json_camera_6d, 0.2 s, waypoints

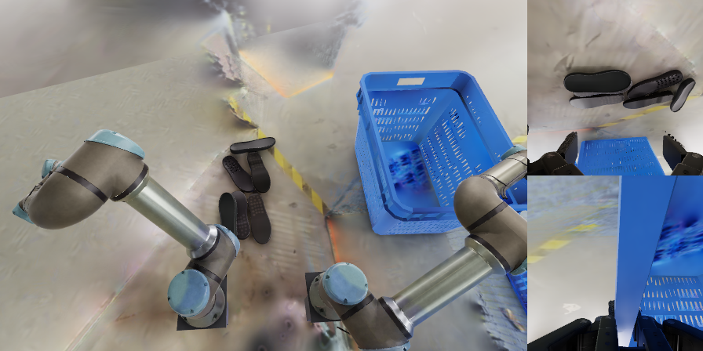R 1036 -60 1191, 0 -16 99, -100 3 1, 16. L -512 42 1197, 70 20 68, -14 -90 41, 87. Camera 1458, -1 -52 -85
{"right": {"position": [1.036, -0.060, 1.191], "rotation": [0.030, 0.986, 0.162, -1.000, 0.029, 0.008], "gripper": 0.016}, "left": {"position": [-0.512, 0.042, 1.197], "rotation": [-0.697, 0.384, 0.605, -0.144, -0.902, 0.406], "gripper": 0.087}}

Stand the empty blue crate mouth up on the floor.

{"right": {"position": [1.036, -0.062, 1.188], "rotation": [0.040, 0.986, 0.162, -0.999, 0.037, 0.018], "gripper": 0.006}, "left": {"position": [-0.512, 0.042, 1.197], "rotation": [-0.697, 0.385, 0.605, -0.144, -0.901, 0.408], "gripper": 0.087}}
